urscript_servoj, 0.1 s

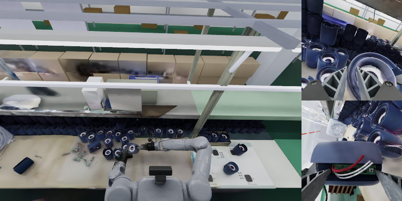R joints -6 -63 -37 -91 141 10 29, 356 139 207, -2 96 -30, 30 -28 -91, 75. L joints 141 -79 -105 -142 -38 24 1, 339 232 243, 94 -12 -33, 0 -95 32, 16. Camera -113 69 1314, 69 -3 -72, -1 -100 3
servoj([-0.1039, -1.0965, -0.6526, -1.5867, 2.4696, 0.1671, 0.5010]) # right
rq_move(23) # right
servoj([2.4528, -1.3707, -1.8383, -2.4773, -0.6668, 0.4149, 0.0105]) # left
rq_move(207) # left

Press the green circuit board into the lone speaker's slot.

servoj([-0.0934, -1.0672, -0.6605, -1.6058, 2.4624, 0.1690, 0.5081]) # right
rq_move(0) # right
servoj([2.4535, -1.3706, -1.8406, -2.4772, -0.6650, 0.4163, 0.0153]) # left
rq_move(255) # left
